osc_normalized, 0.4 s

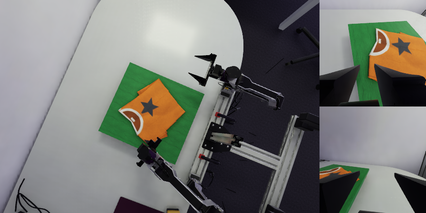R 237 -292 215, 100 1 -3, 1 -100 9, 88. L 330 175 147, 53 -21 -82, -31 -95 4, 36. Camera 295 61 1222, 3 -9 -100, -93 -36 1

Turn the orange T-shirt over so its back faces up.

[0.000, 0.000, 0.000, 0.000, 0.000, 0.000, -1.00, 0.034, -0.048, -0.044, 0.009, 0.087, -0.021, 0.20]
